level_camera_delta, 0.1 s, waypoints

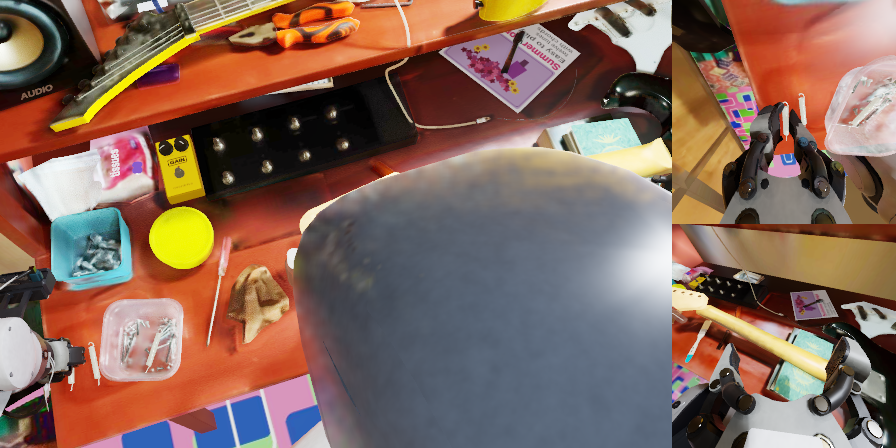R 415 732 424, -61 28 74, 77 1 63, 121. L -384 902 172, -2 98 19, 99 -1 16, 6. Camera 931, 0 92 39, 100 0 0

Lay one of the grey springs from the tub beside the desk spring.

L501511500500502500494
